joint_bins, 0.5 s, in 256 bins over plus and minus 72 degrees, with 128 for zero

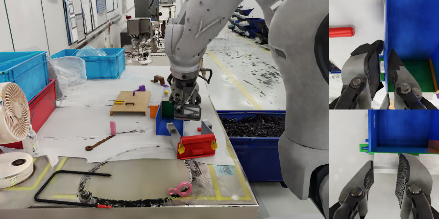R joints 62 -71 -76 -113 10 -29 3, 375 -118 71, 5 46 -89, 99 -14 -1, 25. L joints -50 -89 56 -98 165 30 16, 373 -8 55, -4 -28 -96, 99 -14 0, 3. Camera 447 791 400, -2 -93 -38, -100 2 0

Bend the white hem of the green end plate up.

128 128 128 128 128 128 129 85 128 128 128 128 128 128 128 0
